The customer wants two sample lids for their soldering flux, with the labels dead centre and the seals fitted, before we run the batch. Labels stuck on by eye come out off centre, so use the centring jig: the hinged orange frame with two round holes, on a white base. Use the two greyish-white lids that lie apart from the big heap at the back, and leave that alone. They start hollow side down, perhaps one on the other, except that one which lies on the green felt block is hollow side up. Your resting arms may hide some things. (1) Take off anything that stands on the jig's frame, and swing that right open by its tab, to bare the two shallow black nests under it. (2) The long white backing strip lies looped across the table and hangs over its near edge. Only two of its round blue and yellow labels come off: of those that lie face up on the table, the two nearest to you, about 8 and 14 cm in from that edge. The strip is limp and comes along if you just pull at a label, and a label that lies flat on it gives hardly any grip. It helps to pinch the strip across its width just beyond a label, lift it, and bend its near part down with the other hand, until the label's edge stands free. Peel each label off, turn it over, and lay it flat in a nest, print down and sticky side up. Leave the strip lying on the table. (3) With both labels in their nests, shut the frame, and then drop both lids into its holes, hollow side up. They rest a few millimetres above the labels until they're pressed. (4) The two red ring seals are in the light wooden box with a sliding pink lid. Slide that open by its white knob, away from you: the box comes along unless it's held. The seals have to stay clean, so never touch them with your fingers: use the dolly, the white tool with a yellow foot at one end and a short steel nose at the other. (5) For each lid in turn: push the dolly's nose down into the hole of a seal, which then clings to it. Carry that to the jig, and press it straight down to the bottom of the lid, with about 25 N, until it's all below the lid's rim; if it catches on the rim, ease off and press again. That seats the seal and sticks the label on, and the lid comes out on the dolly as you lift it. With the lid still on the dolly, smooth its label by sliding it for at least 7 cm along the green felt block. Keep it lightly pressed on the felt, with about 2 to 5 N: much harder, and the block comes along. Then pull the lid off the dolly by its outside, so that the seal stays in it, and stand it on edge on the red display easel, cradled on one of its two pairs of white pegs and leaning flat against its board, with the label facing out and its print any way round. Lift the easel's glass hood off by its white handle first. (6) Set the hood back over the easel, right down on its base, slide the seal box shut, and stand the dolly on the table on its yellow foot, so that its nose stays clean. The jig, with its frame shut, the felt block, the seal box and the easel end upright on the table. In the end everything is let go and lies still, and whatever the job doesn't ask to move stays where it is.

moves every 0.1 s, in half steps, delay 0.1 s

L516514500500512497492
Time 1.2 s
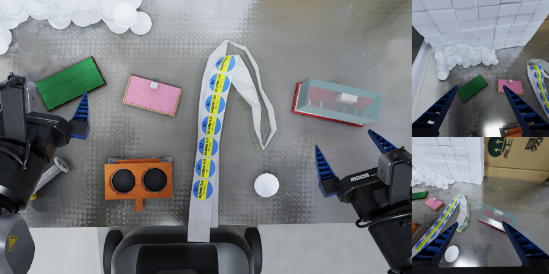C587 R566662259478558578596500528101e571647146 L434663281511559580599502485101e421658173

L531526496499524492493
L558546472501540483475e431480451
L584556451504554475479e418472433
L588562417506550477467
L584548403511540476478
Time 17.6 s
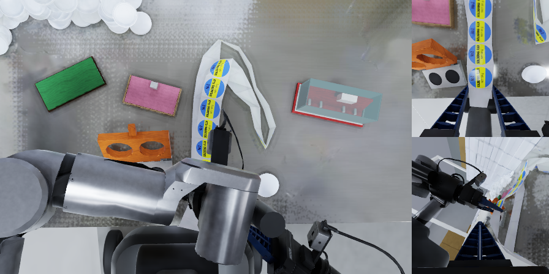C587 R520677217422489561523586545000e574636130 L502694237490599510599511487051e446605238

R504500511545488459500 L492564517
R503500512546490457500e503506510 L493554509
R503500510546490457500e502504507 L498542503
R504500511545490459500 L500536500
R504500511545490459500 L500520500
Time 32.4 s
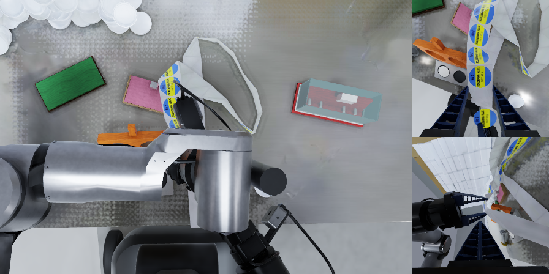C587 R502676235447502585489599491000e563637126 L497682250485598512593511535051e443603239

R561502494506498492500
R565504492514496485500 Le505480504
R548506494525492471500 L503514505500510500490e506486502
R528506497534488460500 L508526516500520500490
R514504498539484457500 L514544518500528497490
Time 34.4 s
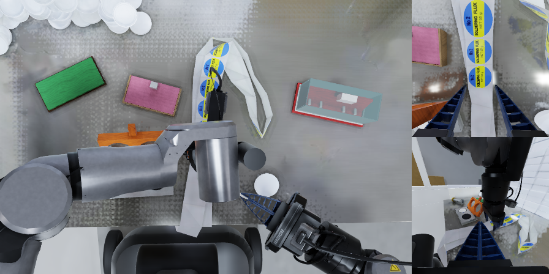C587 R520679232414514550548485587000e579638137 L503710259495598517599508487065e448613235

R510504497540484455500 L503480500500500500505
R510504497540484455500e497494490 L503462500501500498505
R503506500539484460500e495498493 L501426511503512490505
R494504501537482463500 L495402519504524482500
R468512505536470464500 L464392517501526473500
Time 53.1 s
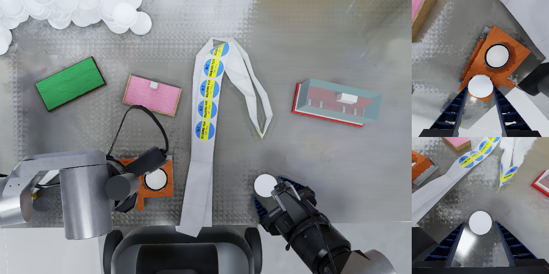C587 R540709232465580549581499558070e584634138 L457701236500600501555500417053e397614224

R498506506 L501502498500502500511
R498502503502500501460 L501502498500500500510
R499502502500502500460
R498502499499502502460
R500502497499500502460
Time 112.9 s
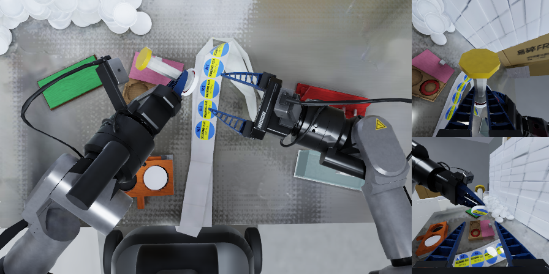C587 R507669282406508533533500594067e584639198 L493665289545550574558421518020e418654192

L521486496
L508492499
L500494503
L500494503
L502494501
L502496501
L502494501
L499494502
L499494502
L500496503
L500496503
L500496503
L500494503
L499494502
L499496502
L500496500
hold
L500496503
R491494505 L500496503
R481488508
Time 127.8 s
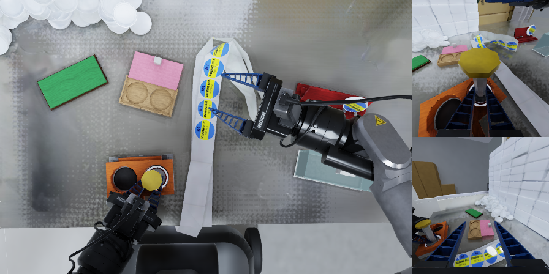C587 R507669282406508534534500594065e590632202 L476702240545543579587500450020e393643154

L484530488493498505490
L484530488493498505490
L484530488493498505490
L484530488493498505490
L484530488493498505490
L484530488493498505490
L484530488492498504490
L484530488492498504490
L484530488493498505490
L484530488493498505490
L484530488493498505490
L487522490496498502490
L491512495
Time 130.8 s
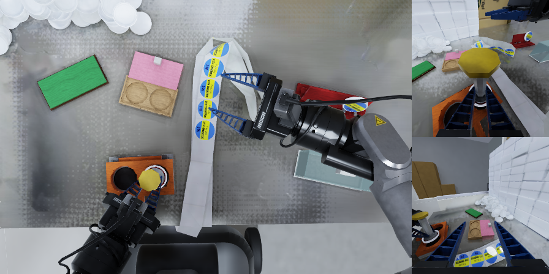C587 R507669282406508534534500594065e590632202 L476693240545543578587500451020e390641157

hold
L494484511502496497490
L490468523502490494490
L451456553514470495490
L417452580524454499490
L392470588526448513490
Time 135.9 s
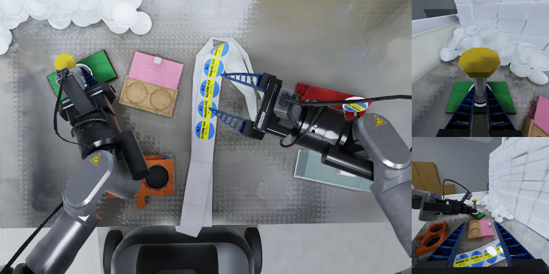C587 R507669282406508534534500594065e590632202 L431702300459542581589499545020e424656189

L525486510
L518466504
L544442499502508484490
L571432497502516471490e470494497
L595426488500518454490e470494497
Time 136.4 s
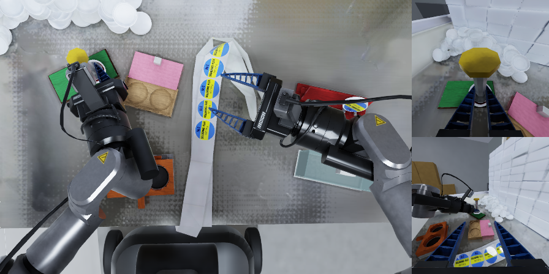C587 R507669282406508534534500594065e590632202 L441696300467546582591493541020e423655192

L615422483499520443490
L623418482498518435490
L619422481495516435490
L620420480493520434490e489492514
L620420477492524433490e480488520
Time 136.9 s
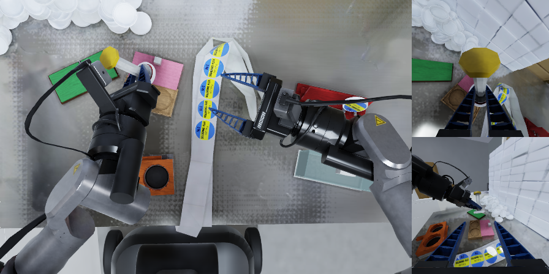C587 R507669282406508534534500594065e590632202 L469680295505557582583451529020e421655191

L601422478496526444490
L590426476498526450490
L558452484499514472490
L533472493502504491490e498494516
L520484498e495494513
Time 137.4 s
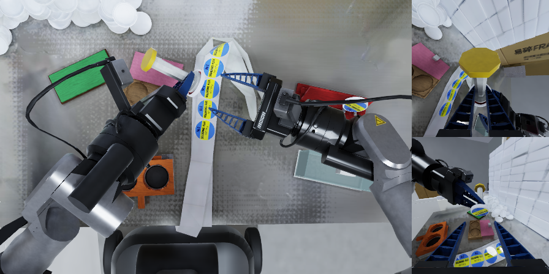C587 R507669282406508534534500594065e590632202 L495664288547549573556419519020e417653194

L506490502
L498494503
L498496503
L498496503
L496496505
L496494505
L496494505
L498494503
L498494503
L498494503
L496494505
L496494505
L498496503
L498496503
L481506511505494507490
L464518520507490513490
L429544528511482531490
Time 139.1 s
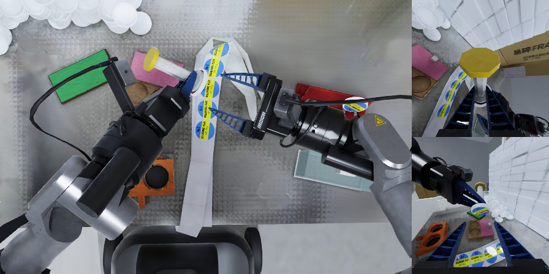C587 R507669282406508534534500594065e590632202 L495664289545549575558420518020e417653195

L399560538516476551490
L385568537516476561490e487496500
L383566533515478565490e485494506
L378564536511480570490
L382564534507480569490
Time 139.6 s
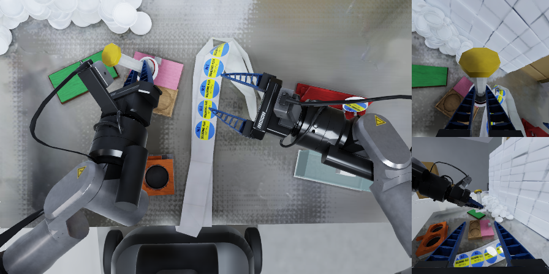C587 R507669282406508534534500594065e590632202 L467680298503550587586454524020e416653194

L383562535502474562490
L391564532496470558490
L427556522496478538490
L459552514497486520490
L485540506498494509490
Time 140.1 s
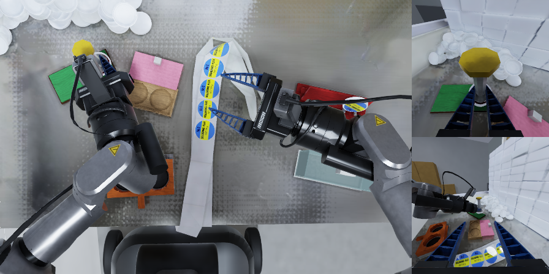C587 R507669282406508534534500594065e590632202 L443695304464543583591495542020e422652200

L498528503
L502518501e500494513
L498514499e496492515
L498506503
L497506500
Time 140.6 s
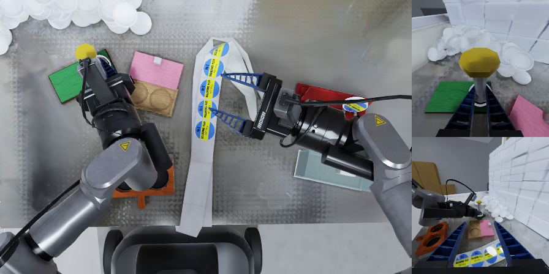C587 R507669282406508534534500594065e590632202 L441702305461542582590498544020e425651202

L498504499
L497504498
L497506498
L498506499
L498504499
L497504498
L497506498
L498506499
L498504499
L497504498
L497504498
L494506495
L489506491
L476506486499496502490
L466506481499492502490
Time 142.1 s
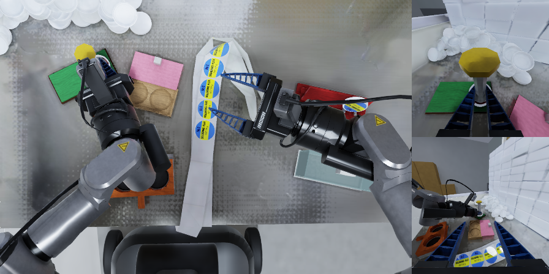C587 R507669282406508534534500594065e590632202 L440702305461542582590498544020e424651202

L460506479499490502490
L458506479497490500490e478498496
L458506479497490500490e475496496
L459506481499492502490
L462506480499492502490
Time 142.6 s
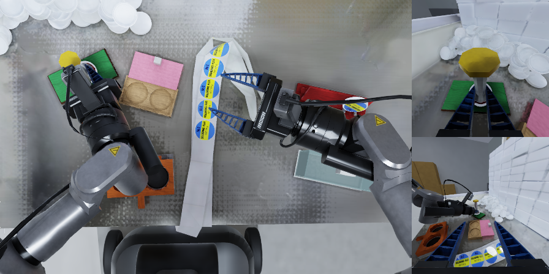C587 R507669282406508534534500594065e590632202 L432702301455542579587498550020e419651200

L459506478497490500490
L459506478497490500490
L459506478499490502490
L462506480499490502490
L464506482497492500490
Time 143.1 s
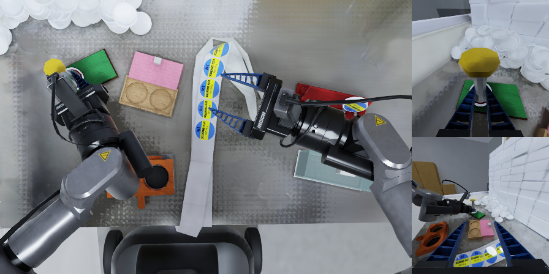C587 R507669282406508534534500594065e590632202 L424702296450541576583499555020e416651198

L476506486
L486506492
L494506495
L494506495
L491506495
L491506495
L494506495
L494506495
L494506495
L494506495
L494506495
L494506495
L494506495
L489510491
L483512486
L470512479499494502490
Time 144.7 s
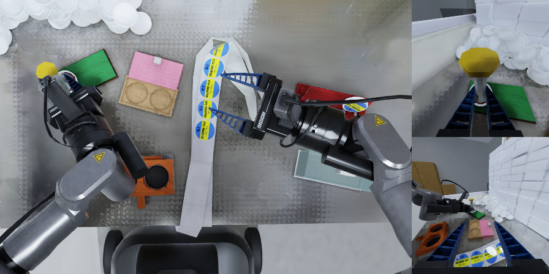C587 R507669282406508534534500594065e590632202 L421702295449542575582499557020e414651196

L461512475497490500490
L459512475497490500490
L460512476497490500490
L479502488497494500490
L494492498
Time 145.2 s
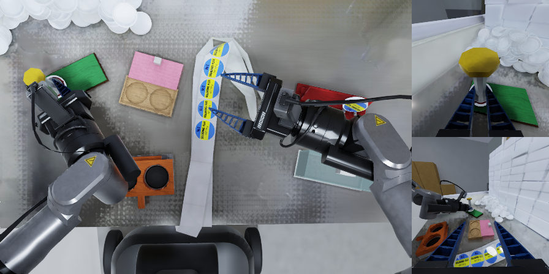C587 R507669282406508534534500594065e590632202 L414702292445541573579498561020e412651194

L512470504
L524446511500500497490
L569440516502502481490
L604446513503502470490
L629446510501510460490e545512505
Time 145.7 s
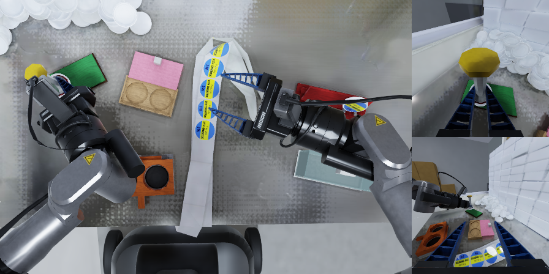C587 R507669282406508534534500594065e590632202 L423694292447547571578494562020e413651196

L632444510500514454490e537510501
L630442506504520450490
L632438504505526448490
L630436500506530447490
L630434500506534447490
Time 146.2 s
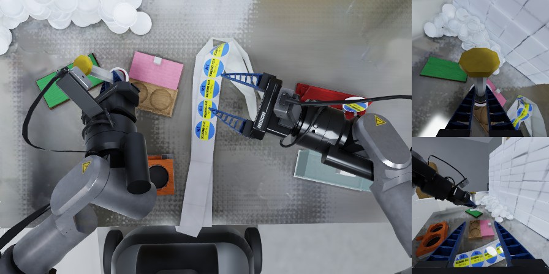C587 R507669282406508534534500594065e590632202 L454683292480562576579464550020e420653197

L625434493506536447490e476494501
L621430491509538446490e470490502
L608434488508536451490
L594442487506530454490
L562462493504516472490
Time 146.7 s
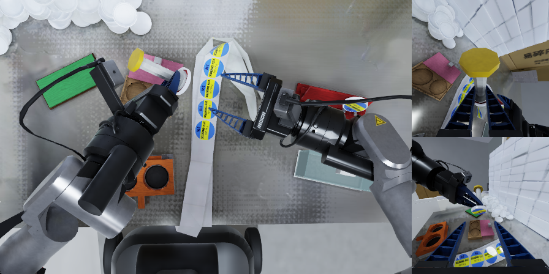C587 R507669282406508534534500594065e590632202 L487668289536555575563426523020e415652196

L537482496502506491490
L520488498
L507492501
L500494503
L500494503
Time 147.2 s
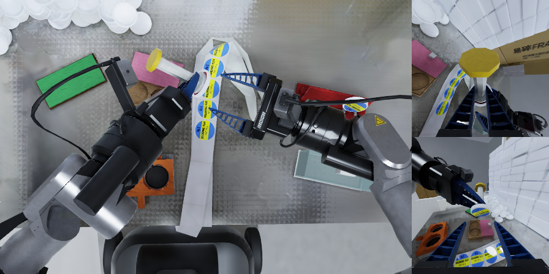C587 R507669282406508534534500594065e590632202 L497663288548549572556419518020e416652196

L500494503
L500494503
L502494501
L502494501
L502496501
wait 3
R483488509
R465476518
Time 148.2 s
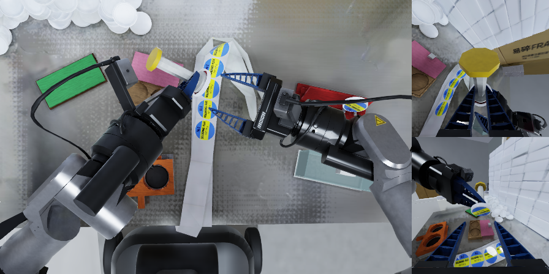C587 R507669282406508534534500594065e590632202 L497663288548549573555419518020e416652196

R461472518
R466478511
R479488504
R489494501
R496500499500500500460
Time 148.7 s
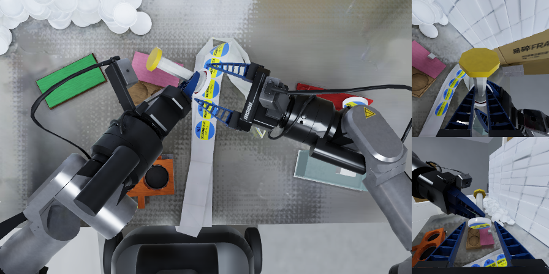C587 R500664285406508534534500594065e588630205 L497663288548549573555419518020e416652196

R497502500500500500460
R497502500500500500460
R498502499500500500460
R498500499500500500460
R505504497
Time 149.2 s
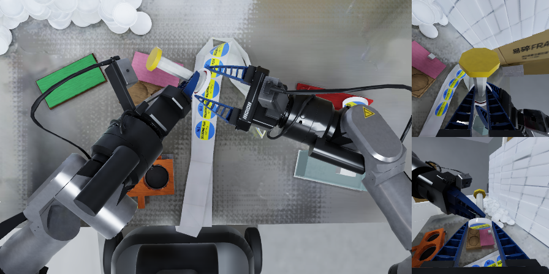C587 R500664285406508534534500594052e588631205 L497663288548549573555419518020e416652196

R512508494
R520516490
R526518493
R526516493
R523514493
R514510495
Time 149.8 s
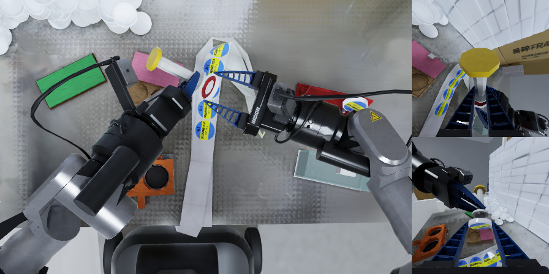C587 R504667283406508533534499594052e589631203 L497663288548549573555419518020e416652196

R506504499
hold
hold
R522508504491512495490 L498498486504492485490
R543514511480526490490 L497496472508484471490
R565522508471546482490 L490504451496480441490
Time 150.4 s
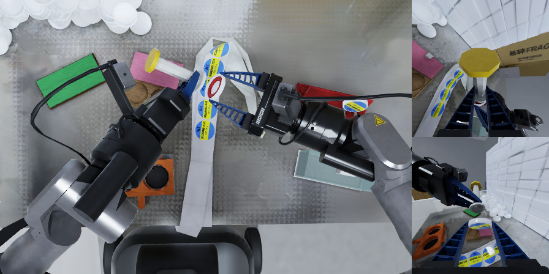C587 R507668284407510537537501593052e590631202 L497661288549545575551416517020e417653194

R574524502465558480490 L484502442485482415490
R579524491465564480490 L469504453473482408490e469496397
R577522486470564479490 L466502466466486407490e462488432
R588528485472566478490 L474498477466490417490
R601532488473568473490 L478500486462492425490
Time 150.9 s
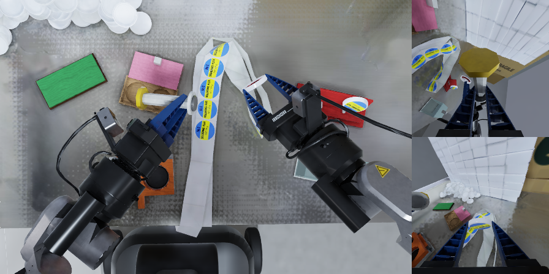C587 R530675287448542574584513552052e605616191 L493659276559514579472411537020e413656167

R615540486471564469490e501466534 L486500492472496448490
R622546487469560465490e489484547 L494506495482498468490
R617550487462554465490 L500504497491498485490
R596550484459546471490 L501506498
R563532491469532481490
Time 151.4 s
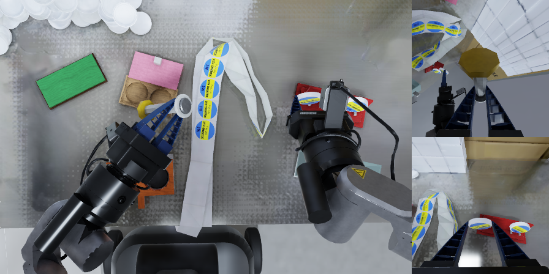C587 R561688282508573568600492497052e604611198 L491659274561507579443434550020e411655163

R535520494477520490490 Le492498504
R513508500488508496490 Le492498504
R505502504
hold
hold
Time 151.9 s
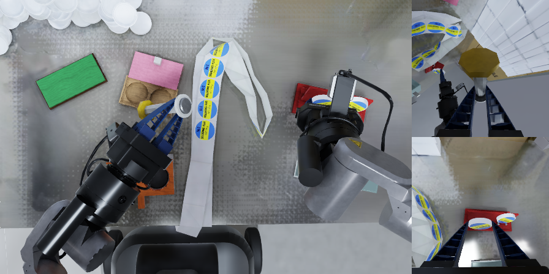C587 R569692281522581555598483486052e600612205 L490659274560508579443435550020e411655164

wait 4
R501510508
R502520517
R502526520
R504526518
R503520512
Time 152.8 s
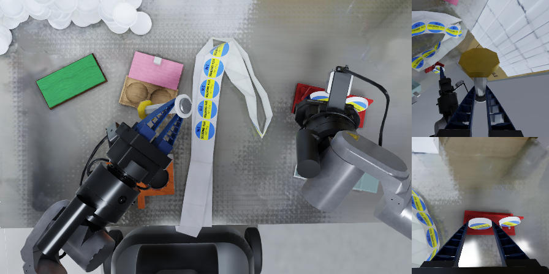C587 R569695283522581555598483486052e599614206 L491659274560508579443434550020e411655164

R503514510
R501508506
R500504503
R499502502500500500514
R499500502500500500513
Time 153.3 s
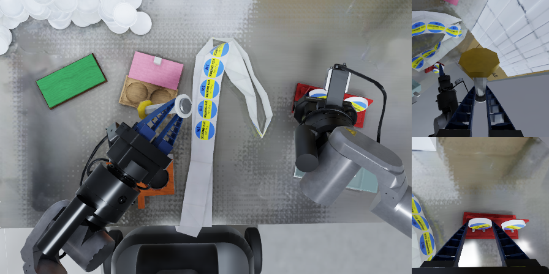C587 R569699285522581555598483486053e597616207 L491659274560508579443434550020e411655164

R500500500500500500512
hold
hold
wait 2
R501480498
R501458496
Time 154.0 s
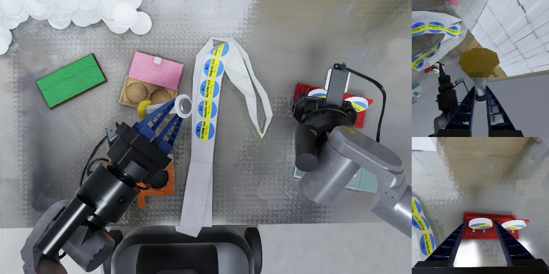C587 R569699285522581555598483486065e597616207 L491659274560508579443434550020e411655164

R506434477497520520494
R510426452495540539494
R526434431490564545488
R529450414482578549491
R528460415478584544488
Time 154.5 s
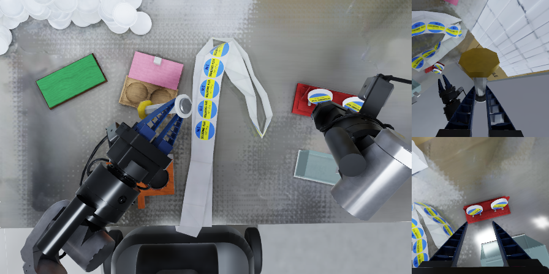C587 R571686275515588544591505459056e604604201 L491659274560508579443434550020e411655164

R527468420476588537492
R522480420475590529488e513480474
R521486425474592523492e510486475
R514498430477588520494
R519504436479584511500
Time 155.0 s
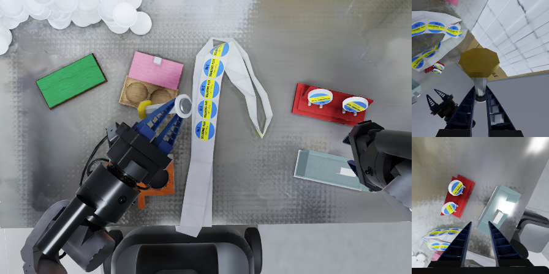C587 R575679253507599513526511404038e609595193 L491659274560508579443434550020e411655164

R514508453483560505500
R511508470492536501500
R505504487497516500500
R502502494
hold
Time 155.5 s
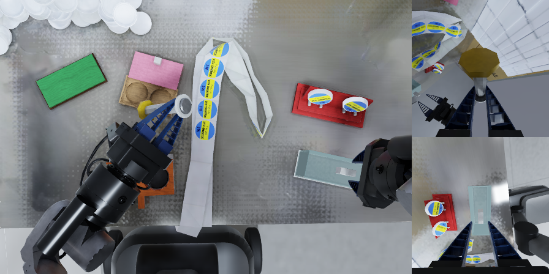C587 R578680243504600499479500402036e610593190 L491659274560508579443434550020e411655164

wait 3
R503512500
R504524498
R507538495
R505546494
R502538494497500500494
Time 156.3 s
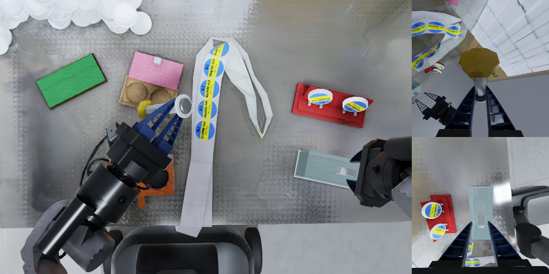C587 R579684243504600500480501402036e610594190 L491659274560508579443434550020e411655164

R501528496497500500494
R500514500
R498508499
R500504500500500500469
R500502500500502500469
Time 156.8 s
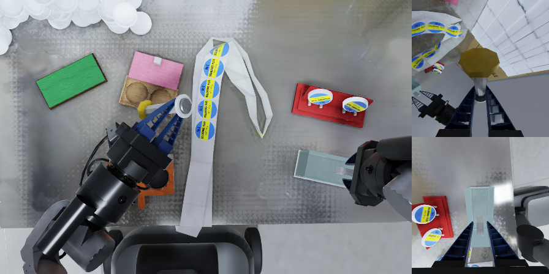C587 R579690242504600499480500402024e610598190 L491659274560508579443434550020e411655164

R500502500500502500483
R501502498500500500486
R501502498500500500486
R500502500500500500486
R500482500
